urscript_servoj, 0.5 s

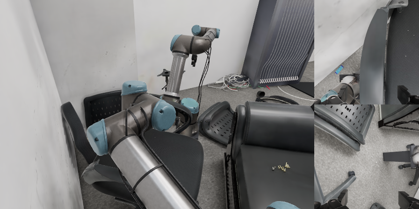R joints -10 -57 60 -61 -92 268, 25 -1040 551, 5 53 -85, 11 84 53, 88. L joints -128 -65 -100 -113 102 -215, 158 238 705, 1 24 -97, -6 -97 -24, 87. Camera -29 683 1322, 17 -80 -57, -98 -21 0
servoj([-0.1678, -0.9935, 1.0407, -1.0593, -1.6080, 4.6758]) # right
rq_move(0) # right
servoj([-2.2352, -1.1368, -1.7531, -1.9692, 1.7778, -3.7569]) # left
rq_move(0) # left

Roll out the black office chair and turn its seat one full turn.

servoj([-2.2563, -1.1722, -1.6574, -2.0347, 1.7742, -3.7765]) # left
